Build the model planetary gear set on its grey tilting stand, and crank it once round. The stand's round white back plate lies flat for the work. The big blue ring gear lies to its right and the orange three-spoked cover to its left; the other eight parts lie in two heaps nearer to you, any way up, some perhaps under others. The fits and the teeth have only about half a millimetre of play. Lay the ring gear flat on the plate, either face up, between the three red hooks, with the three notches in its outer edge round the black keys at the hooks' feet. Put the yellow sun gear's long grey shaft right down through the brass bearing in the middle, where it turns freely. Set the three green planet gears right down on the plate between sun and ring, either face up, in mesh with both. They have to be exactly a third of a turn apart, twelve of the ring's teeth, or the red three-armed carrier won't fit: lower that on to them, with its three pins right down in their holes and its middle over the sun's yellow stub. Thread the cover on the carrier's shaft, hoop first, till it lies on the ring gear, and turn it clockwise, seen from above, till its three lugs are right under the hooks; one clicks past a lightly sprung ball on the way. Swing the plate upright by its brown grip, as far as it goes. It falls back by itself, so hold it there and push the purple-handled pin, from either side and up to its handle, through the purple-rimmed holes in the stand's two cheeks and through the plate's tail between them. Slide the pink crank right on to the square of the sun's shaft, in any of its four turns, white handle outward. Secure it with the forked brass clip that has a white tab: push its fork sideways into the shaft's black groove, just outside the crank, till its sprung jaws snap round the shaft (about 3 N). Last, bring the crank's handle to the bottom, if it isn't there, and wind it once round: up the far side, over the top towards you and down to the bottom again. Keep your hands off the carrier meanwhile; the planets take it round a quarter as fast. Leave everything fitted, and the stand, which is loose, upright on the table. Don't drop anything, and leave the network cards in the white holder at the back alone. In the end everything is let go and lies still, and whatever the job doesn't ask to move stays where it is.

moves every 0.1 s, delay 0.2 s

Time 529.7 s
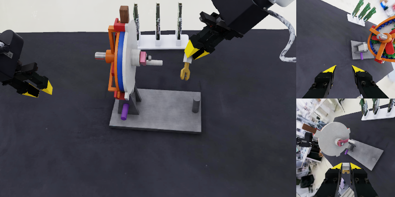C549 R516603377436577500570559539018e634536279 L429629373542589520591460485038e350537255

R483490513512487504490
R484492514512488504490
R483495512512488504490
R485499512512488504490
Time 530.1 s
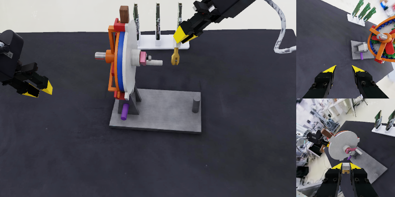C549 R510597382432573501557552563018e631538283 L429629373542589520591460485038e350537255

R485502511512487504490
R486504512512487504490
R486504512511488504490
R486504512511488504490
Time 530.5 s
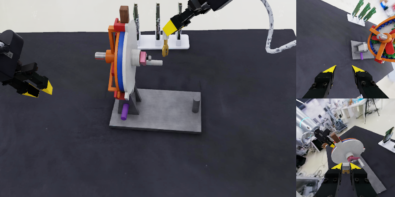C549 R505595386428569502540540582017e629541287 L429629373542589520591460485038e350537255

R490504508506493503490
R491504506505495502490
R491503506507492502490
R491503506506492502490
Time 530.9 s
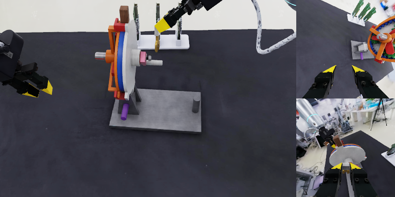C549 R500595390425566501526529592017e627546292 L429629373542589520591460485038e350537255

R494503506504496502490
R496505504502498502490
R496507502502497501490
R496508502503497501490
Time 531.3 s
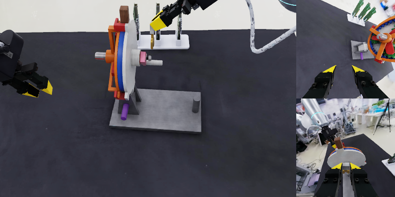C549 R498595392423564500518521596017e626548295 L429629373542589520591460485038e350537255

R496509502503497501490
R496509501503496501490
R497507501
R499505501
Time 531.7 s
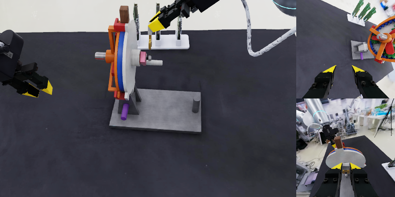C549 R496597393422563499513517598017e626550296 L429629373542589520591460485038e350537255

R500503501
R500502501
R500502500
R500503500
R500502500
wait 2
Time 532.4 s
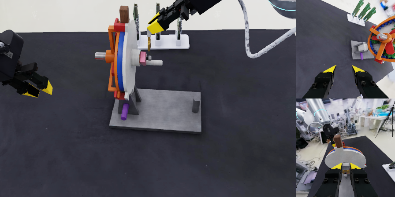C549 R496598393422562499511516598017e626551297 L429629373542589520591460485038e350537255

hold
R500504499
R500508498
R499510497
R498510497
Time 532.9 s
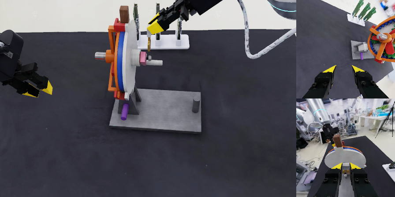C549 R496599393422562499511516598018e626551297 L429629373542589520591460485038e350537255

R497508498
R497507499
R497507499
R498507499
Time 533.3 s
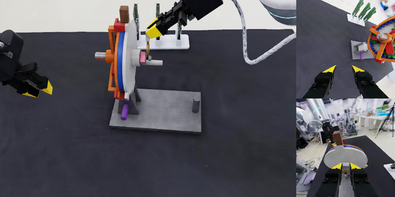C549 R495601393422562499511516598018e626552298 L429629373542589520591460485038e350537255

R499508499
R499509498
R500509498
R500509498
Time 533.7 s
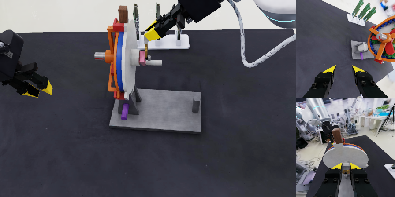C549 R494603393422562499511516598018e625552298 L429629373542589520591460485038e350537255

R501509498
R501510498
R501510498
R500508499
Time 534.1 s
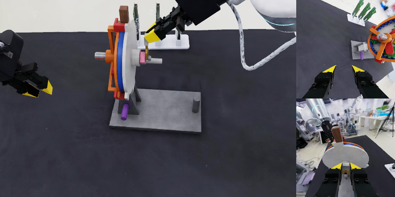C549 R494604392422562499511516598017e625552298 L429629373542589520591460485038e350537255

R501507499
R501508498
R501509498
R501509498
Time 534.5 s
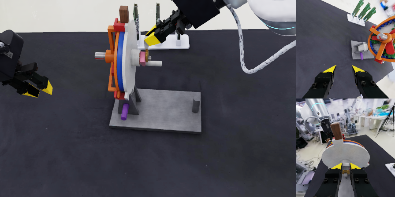C549 R494606392421562499511516598017e626553298 L429629373542589520591460485038e350537255

R500507499
R500504500
R500504499
R501504499
